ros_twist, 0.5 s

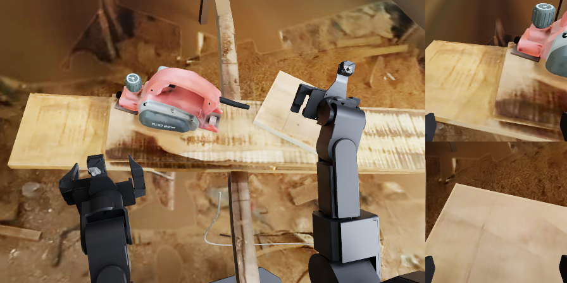R 503 -297 127, 71 -33 -62, -44 -89 -4, 99. L 446 224 110, 93 -2 -36, -3 -100 -3, 99. Camera 170 155 694, 42 -24 -87, -28 -95 13

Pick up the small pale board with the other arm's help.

right_twist: {linear: {x: 0.080, y: -0.064, z: 0.019}, angular: {x: 0.15, y: 0.31, z: -0.50}}
right_gripper: {position: 0.099}
left_twist: {linear: {x: 0.001, y: 0.000, z: 0.000}, angular: {x: 0.00, y: 0.00, z: 0.00}}
left_gripper: {position: 0.099}
